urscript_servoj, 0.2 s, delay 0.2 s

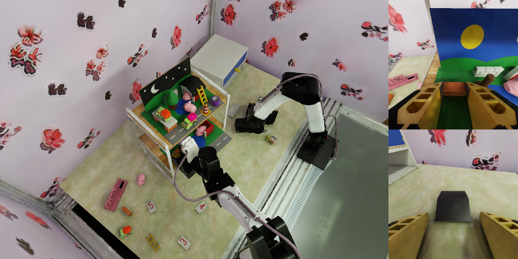R joints 25 118 50 -45 66 114, 277 -345 17, 23 -90 -38, -97 -25 2, 85. L joints -29 82 44 18 -16 -7, 407 148 191, 93 -16 -35, -16 -99 1, 38. Camera 119 448 1024, 31 -42 -86, -81 -59 0
servoj([0.4318, 2.0535, 0.8713, -0.7893, 1.1549, 1.9961]) # right
rq_move(21) # right
servoj([-0.4979, 1.4385, 0.7674, 0.3107, -0.2868, -0.1135]) # left
rq_move(151) # left

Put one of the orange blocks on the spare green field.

servoj([0.4334, 2.0616, 0.8699, -0.7683, 1.1573, 2.0022]) # right
rq_move(18) # right
servoj([-0.4969, 1.4514, 0.7717, 0.3297, -0.2850, -0.1020]) # left
rq_move(171) # left
